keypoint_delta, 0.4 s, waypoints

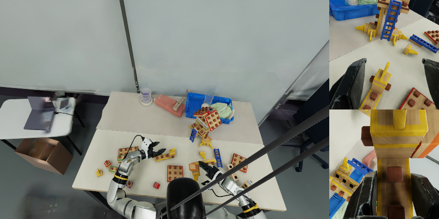R 217 830 349, -56 35 75, -55 -83 -2, 31. L 5 828 448, 82 21 54, 58 -24 -78, 55. Camera 1016, 2 75 66, 100 -3 0

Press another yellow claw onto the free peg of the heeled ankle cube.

R500501500483473499518525500 L416487425453561564404572515
